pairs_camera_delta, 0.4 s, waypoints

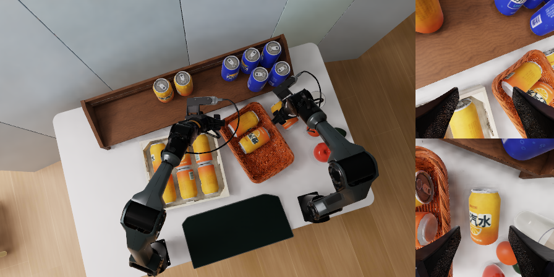R 302 -103 1077, 8 4 100, 80 -59 -4, 72. L 0 -67 1035, 31 -21 93, 95 0 -32, 76. Camera 1152, 0 -15 -99

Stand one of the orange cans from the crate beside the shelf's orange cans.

R: position x=-1 y=+0 z=-1 rotation rx=+0.0 ry=+0.2 rz=-0.6 grip=-1 | L: position x=-104 y=+100 z=+19 rotation rx=-25.8 ry=-14.1 rz=-7.7 grip=+1
